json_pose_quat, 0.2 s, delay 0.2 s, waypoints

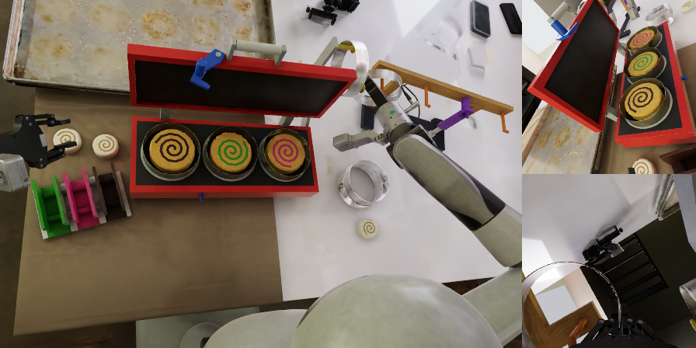R 618 -333 192, 91 -2 -41, 25 83 50, 3. L 439 339 212, 49 -74 -47, -80 -17 -57, 34. Camera 153 203 864, 29 -31 -91, -11 -95 29
{"right": {"position": [0.618, -0.333, 0.192], "rotation": [0.521, 0.250, 0.803, 0.148], "gripper": 0.003}, "left": {"position": [0.439, 0.339, 0.212], "rotation": [0.074, 0.567, -0.641, 0.511], "gripper": 0.034}}

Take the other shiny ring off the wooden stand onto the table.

{"right": {"position": [0.606, -0.344, 0.218], "rotation": [0.493, 0.342, 0.780, 0.177], "gripper": 0.000}}
